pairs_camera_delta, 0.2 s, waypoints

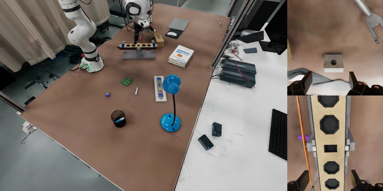R -81 -509 1214, -24 58 77, 5 81 -59, 78. L 94 -793 1541, 63 12 77, -49 -71 51, 71. Camera 849, -1 -59 -81

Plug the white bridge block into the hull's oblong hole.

R: position x=+1 y=+0 z=-1 rotation rx=-0.1 ry=+0.4 rz=-0.3 grip=+1 | L: position x=+30 y=+4 z=+40 rotation rx=-0.1 ry=-0.6 rz=-0.2 grip=-1
